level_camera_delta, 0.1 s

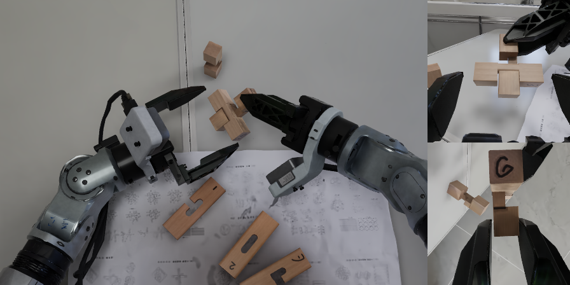R 49 607 253, -77 32 55, -51 -82 -25, 19. L 1 625 232, 89 0 46, 46 -2 -89, 81. Camera 708, 0 95 31, 100 0 0

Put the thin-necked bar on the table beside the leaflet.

R500500500500500500481 L515504507499500502501
